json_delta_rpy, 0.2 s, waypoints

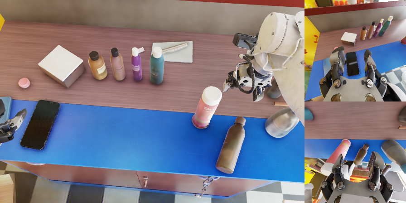R 589 -241 148, 5 11 -99, -3 -99 -11, 80. L 460 347 201, 93 -27 -25, -27 -96 1, 56. Camera 222 -26 781, 44 4 -90, 8 -100 0

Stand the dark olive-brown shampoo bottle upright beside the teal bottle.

{"right": {"position": {"x": -38.2, "y": -23.7, "z": -24.6}, "rotation": {"roll": -2.8, "pitch": 9.2, "yaw": -8.4}, "grip": 0.69}, "left": {"position": {"x": 0.1, "y": 0.2, "z": 0.1}, "grip": 0.47}}
